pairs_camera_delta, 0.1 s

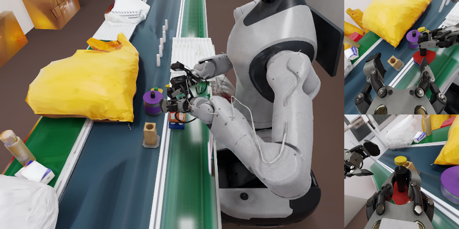R -6 -95 1054, -71 58 -40, -57 -15 81, 28. L -6 -56 950, -63 -18 76, 77 -30 57, 95. Camera 919, 0 -69 -73

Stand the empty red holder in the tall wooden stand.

R: position x=-18 y=+1 z=-1 rotation rx=-7.5 ry=+10.4 rz=-7.2 grip=-28 | L: position x=-5 y=-1 z=-8 rotation rx=-1.1 ry=-1.2 rz=+0.4 grip=+7
